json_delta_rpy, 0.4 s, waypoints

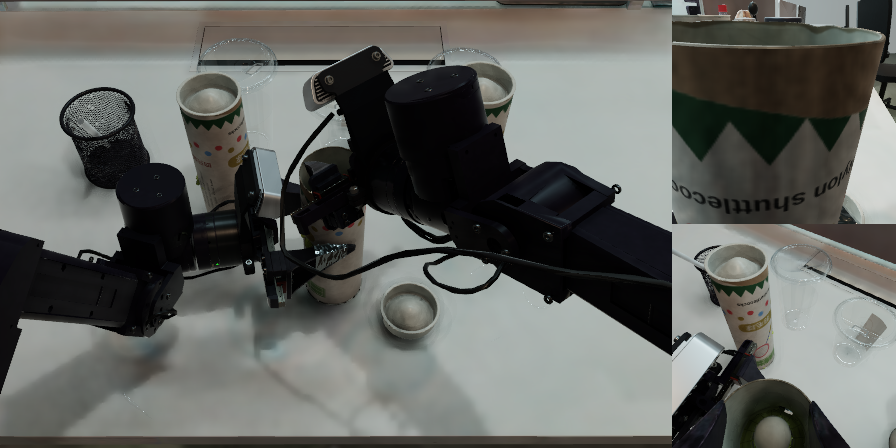R 425 18 220, 68 53 -51, 61 -79 -1, 44. L 427 18 116, 21 -98 -5, -98 -21 0, 65. Camera -4 9 702, 59 1 -81, 1 -100 -1

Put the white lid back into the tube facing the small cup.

{"right": {"position": {"x": -30.1, "y": -31.0, "z": -1.4}, "rotation": {"roll": -0.6, "pitch": 0.3, "yaw": -0.6}, "grip": 0.96}, "left": {"position": {"x": -0.2, "y": 0.0, "z": 0.0}, "grip": 0.27}}
